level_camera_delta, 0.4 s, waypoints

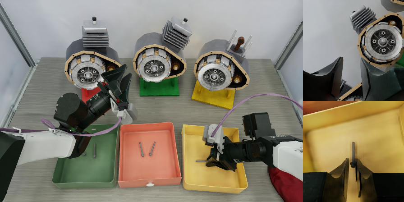R 190 668 263, -70 68 21, 29 1 96, 9. L -71 462 447, 77 -23 60, 35 93 -10, 31. Camera 709, 0 80 60, 100 0 0

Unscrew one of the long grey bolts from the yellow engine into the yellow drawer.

R493502504503497508491 L500500500500500500501
